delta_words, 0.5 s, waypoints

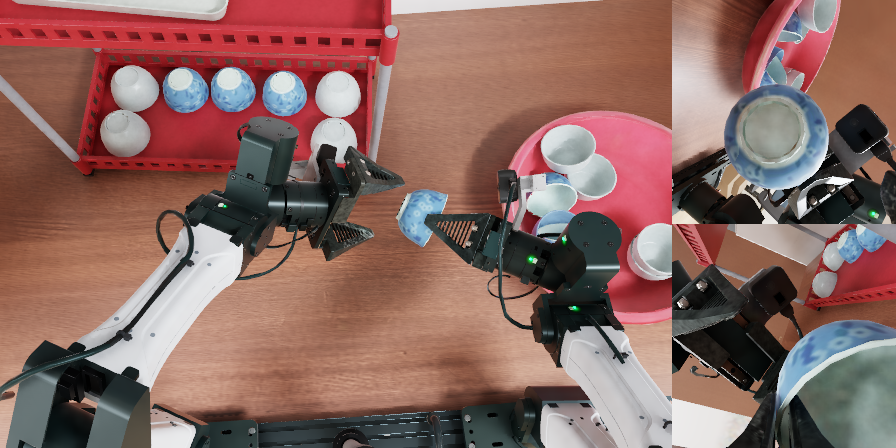R 134 685 240, -90 9 42, 24 92 32, 6. L 59 690 262, 90 43 13, 34 -84 43, 96. Camera 899, 0 95 33, 100 0 0

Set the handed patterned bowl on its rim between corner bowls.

R left 4 up 1 near 2 tipaway 1 ccw 2 tipleft 1 close 5 L right 43 down 9 away 2 tipnear 6 tipright 2 open 1
